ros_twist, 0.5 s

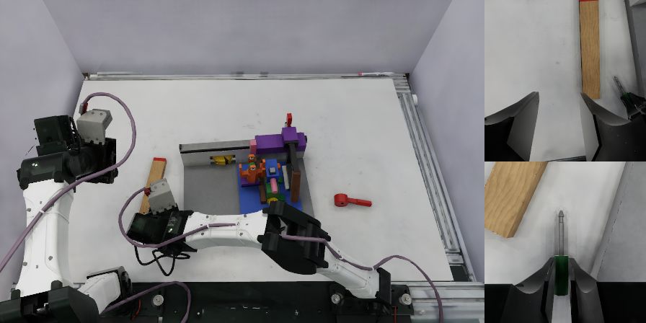R 192 205 28, 65 24 -72, 35 -94 0, 14. L 267 338 205, 63 -10 -77, -17 -99 -1, 44. Camera -168 9 954, 52 0 -86, -1 -100 0

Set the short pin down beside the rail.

right_twist: {linear: {x: 0.000, y: 0.001, z: 0.000}, angular: {x: 0.00, y: 0.00, z: 0.00}}
right_gripper: {position: 0.000}
left_twist: {linear: {x: 0.000, y: 0.000, z: 0.000}, angular: {x: 0.00, y: 0.00, z: 0.00}}
left_gripper: {position: 0.044}
